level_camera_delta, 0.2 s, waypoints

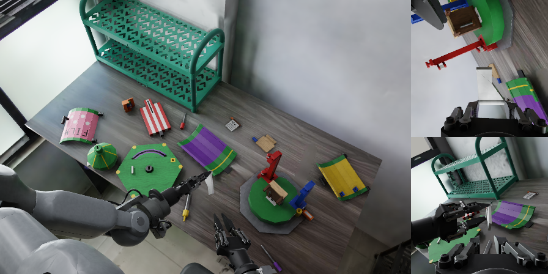R 39 910 289, -33 33 88, 90 40 19, 25. L -3 939 429, 69 34 63, -51 86 10, 42. Camera 1073, 0 86 52, 100 0 0

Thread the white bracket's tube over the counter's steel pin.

R500500500500500500501 L500497482499499494458
